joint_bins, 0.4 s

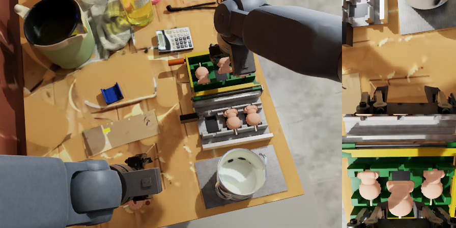R joints -117 -82 61 79 -9 35 -23, 610 -80 80, 26 4 -97, -18 98 -1, 36. L joints 86 72 -50 -143 -105 15 -7, 296 99 85, 27 -19 -95, -96 -16 -24, 55. Camera 158 -8 868, 35 8 -93, 3 -100 -7

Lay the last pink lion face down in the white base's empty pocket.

122 137 142 128 122 130 116 0 132 135 114 138 83 158 140 139
